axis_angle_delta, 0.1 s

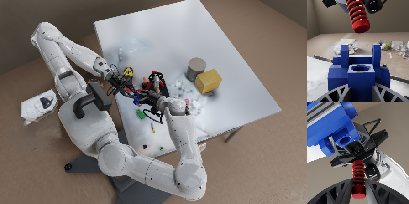R 279 57 327, -18 91 -37, -92 -2 40, 15. L 265 106 235, 27 -94 -23, -96 -26 -7, 25. Camera -6 -449 1199, 30 41 -86, 81 -59 0

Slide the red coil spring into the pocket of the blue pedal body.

right position: -0.3 0.4 0.1; rotation: -0.39 -0.79 0.47 6.4; gripper: 0.0
left position: 0.0 0.0 0.0; rotation: -0.96 -0.20 0.19 0.1; gripper: 0.0
